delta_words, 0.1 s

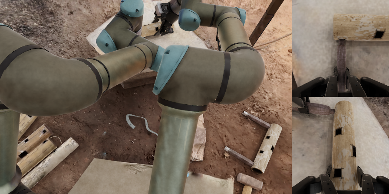R 64 859 771, -46 88 14, -29 -29 91, 50. L -50 865 635, -5 99 15, 95 1 30, 15. Camera 886, 2 90 44, 100 -2 0

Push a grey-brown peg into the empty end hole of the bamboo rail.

R up 4 close 40 L right 8 up 2 near 22 tipaway 0 close 15
